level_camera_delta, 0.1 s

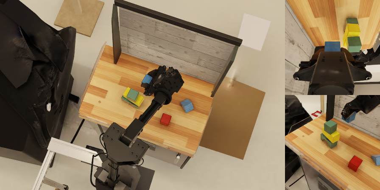R 17 1322 399, -44 86 25, -49 0 -87, 29. Camera 1442, 0 97 26, 100 0 0

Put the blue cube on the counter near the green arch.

R528547514500507500471
